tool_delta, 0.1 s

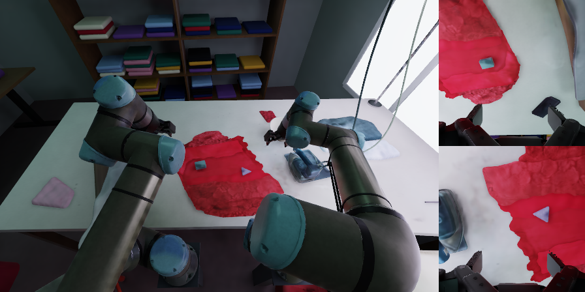R 278 664 585, -9 97 21, -100 -9 -2, 87. L -233 492 489, -1 89 47, -100 -1 0, 88. Camera 909, 0 76 65, 100 0 0

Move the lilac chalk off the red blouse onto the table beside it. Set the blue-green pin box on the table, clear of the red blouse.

R523571624504517498500
